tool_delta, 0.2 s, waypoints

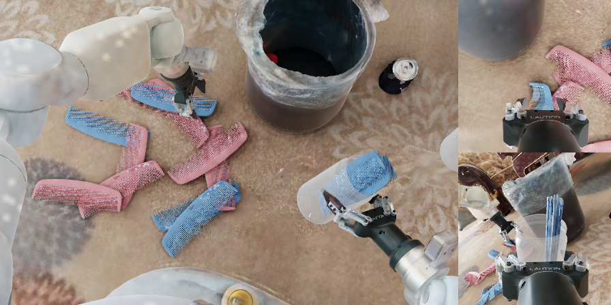R 211 1062 255, -53 37 77, 81 50 31, 86. L -68 1191 475, 20 98 -6, -26 0 -97, 65. Camera 1215, 0 96 29, 100 0 0

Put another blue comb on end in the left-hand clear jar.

R499501500500500500459 L500500503501500499501
